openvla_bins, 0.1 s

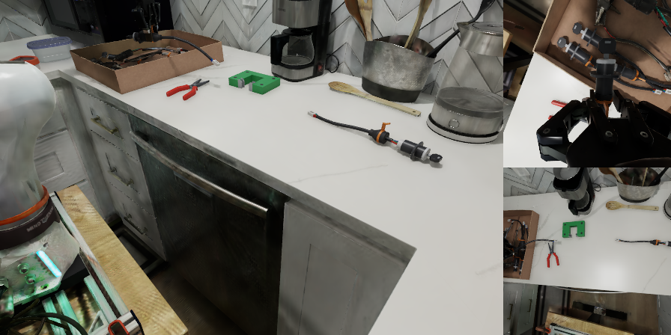R -322 -426 1033, 1 81 58, 22 -57 79, 31. Camera 392, -2 -81 -58

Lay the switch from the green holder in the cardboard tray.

122 127 132 128 116 120 0
